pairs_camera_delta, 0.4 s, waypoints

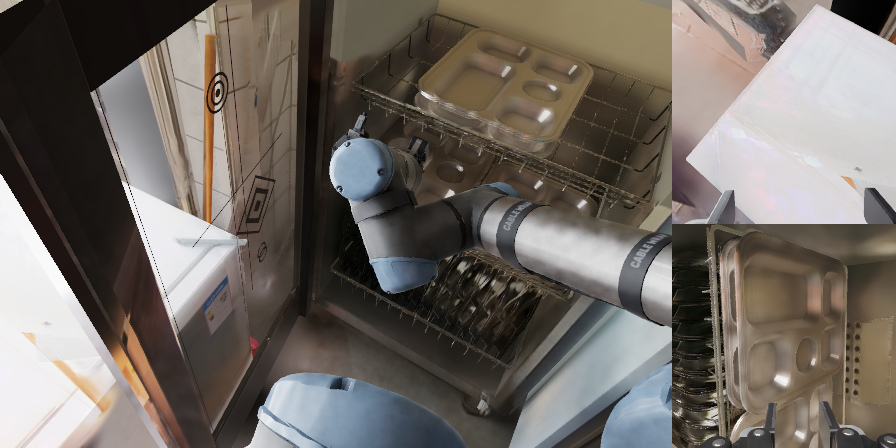R 140 -82 852, 36 -5 93, 40 -89 -21, 32. L -497 35 461, -16 22 96, 98 -6 17, 87. Camera 1019, 8 -66 -75

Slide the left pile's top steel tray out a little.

R: position x=-7 y=+32 z=+123 rotation rx=-3.1 ry=-1.4 rz=+0.9 grip=-2
